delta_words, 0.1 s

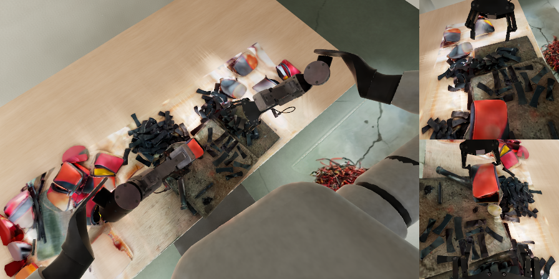R 83 667 293, -76 60 -24, -46 -24 85, 70. L -86 700 179, 44 70 56, 60 24 -76, 52. Camera 834, 0 95 32, 100 0 0

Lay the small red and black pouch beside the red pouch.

R left 14 up 2 near 9 ccw 4 open 1 L right 35 up 5 away 33 tipaway 1 cw 4 close 41
